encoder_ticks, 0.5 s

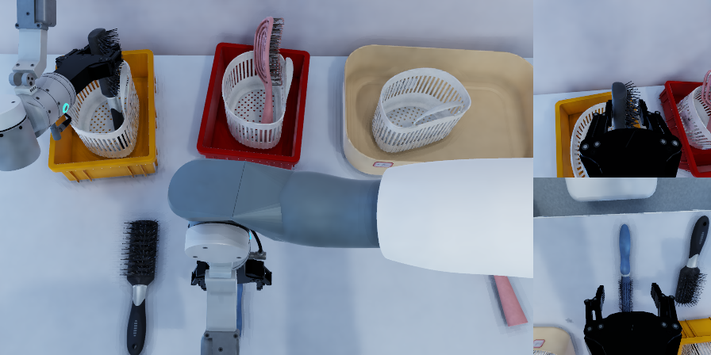R joints 118 4 -119 -95 21 -15 61, 325 35 124, -1 -1 -100, -1 100 -1, 71. L joints -84 51 96 -80 -103 10 17, 685 255 186, 86 -20 -47, -15 -98 15, 38. Camera 148 -2 852, 43 -1 -90, 1 -100 2
3385,2094,689,971,2286,1882,2747,71,1093,2631,3136,1137,877,2160,2245,38

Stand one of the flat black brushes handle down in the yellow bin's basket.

3385,2094,689,972,2286,1883,2746,70,1094,2630,3137,1137,878,2159,2243,0
